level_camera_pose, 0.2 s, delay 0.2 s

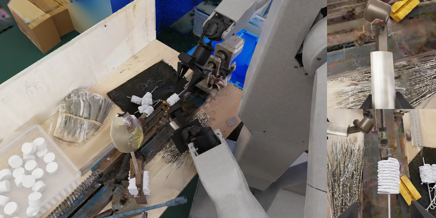R 71 734 613, -49 71 -51, -72 1 70, 47. L 55 796 451, -27 78 57, 83 -12 55, 21. Camera 893, 0 82 57, 100 0 0
R518684403451571449428501570047 L514699363473578557583488555021

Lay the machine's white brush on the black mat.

R515686402451570449428501570048 L507694359478583551597511523016
